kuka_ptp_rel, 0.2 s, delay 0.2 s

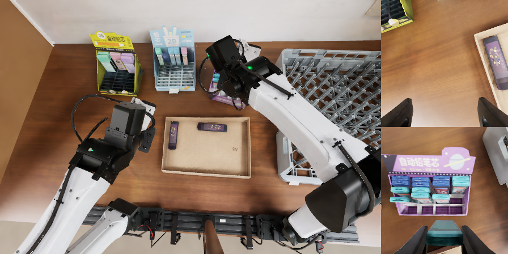R joints 33 104 94 -53 29 44, 411 -79 216, 60 -18 -78, -30 -95 -2, 30. L joints -19 57 49 -48 -17 6, 259 218 184, 59 12 -80, -22 -92 -31, 53. Camera 40 10 750, 37 9 -93, 5 -100 -7

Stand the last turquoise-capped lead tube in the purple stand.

R: GRIP(19.6)
L: PTP_REL {A1 2.94, A2 -2.03, A3 -2.09, A4 2.56, A5 2.66, A6 -4.41}
L: GRIP(53.8)
